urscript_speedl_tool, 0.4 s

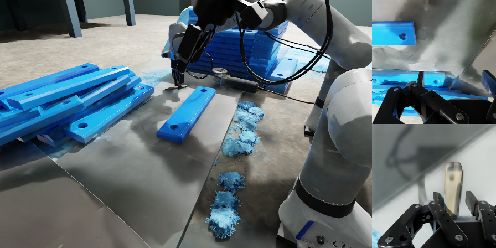R -48 486 1190, 1 100 0, 40 0 -91, 47. L 4 152 507, -37 91 18, -39 2 -92, 88. Camera 501, 0 54 84, 100 0 0

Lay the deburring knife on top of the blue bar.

speedl(in_tool([0.000, 0.000, 0.001, 0.00, 0.00, 0.00]), a=5) # right
rq_move(122) # right
speedl(in_tool([0.000, 0.000, 0.000, 0.00, 0.00, 0.00]), a=5) # left
rq_move(0) # left
